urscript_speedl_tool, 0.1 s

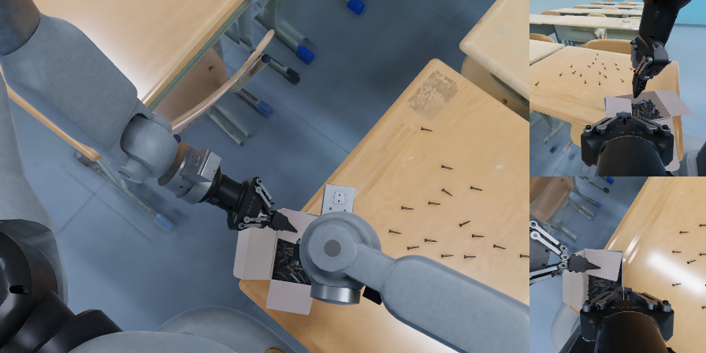R 90 975 164, 2 99 14, 99 0 -15, 2. L 48 971 211, 77 57 -29, -35 0 -94, 0. Camera 1029, 0 95 30, 100 0 0

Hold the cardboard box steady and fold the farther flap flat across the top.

speedl(in_tool([-0.003, 0.002, 0.000, 0.00, 0.00, 0.00]), a=5) # right
rq_move(218) # right
speedl(in_tool([0.011, 0.004, -0.060, 0.00, 0.00, 0.00]), a=5) # left
rq_move(255) # left
